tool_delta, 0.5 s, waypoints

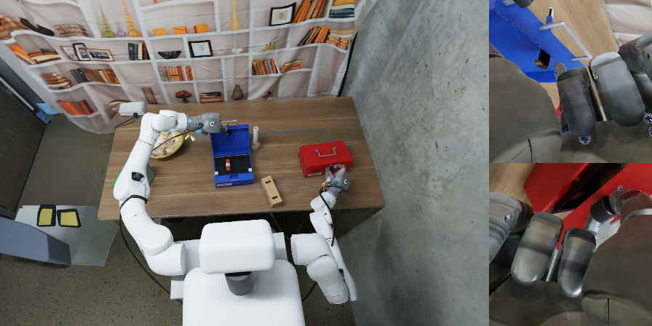R 427 1237 640, -13 66 74, -99 0 -17, 14, tips -51 -149 233, -51 -169 232, -27 -142 136, -6 -143 132, 16 -145 129. L -158 1097 783, -4 81 59, 96 -13 24, 76, tips -59 126 228, -59 217 228, -21 153 128, 0 156 123, 20 157 118. Camera 1345, -1 88 47, 100 1 0

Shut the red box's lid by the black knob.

R521499509501504500486t500500500i500500500m500500500 L517489504501512514502t500500500i500500500
